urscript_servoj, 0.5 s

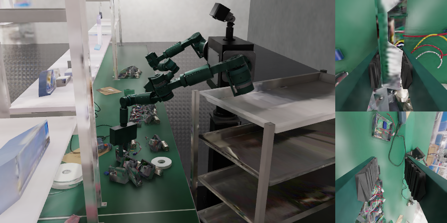R joints -37 62 13 -127 15 112 4, 417 -263 213, 70 -2 -71, 71 -3 70, 34. L joints -157 -93 -9 28 112 72 2, 547 155 62, 6 1 -100, -76 -64 -5, 22. Camera 473 1775 891, -10 -93 -34, -99 10 0
servoj([-0.6387, 1.0761, 0.2314, -2.2175, 0.2565, 1.9533, 0.0772]) # right
rq_move(145) # right
servoj([-2.7382, -1.6234, -0.1537, 0.4841, 1.9559, 1.2493, 0.0412]) # left
rq_move(186) # left

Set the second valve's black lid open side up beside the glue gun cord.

servoj([-0.6400, 1.0673, 0.2312, -2.2193, 0.2538, 1.9473, 0.0789]) # right
rq_move(149) # right
servoj([-2.7600, -1.6398, -0.1527, 0.4318, 1.9843, 1.2504, 0.0659]) # left
rq_move(255) # left
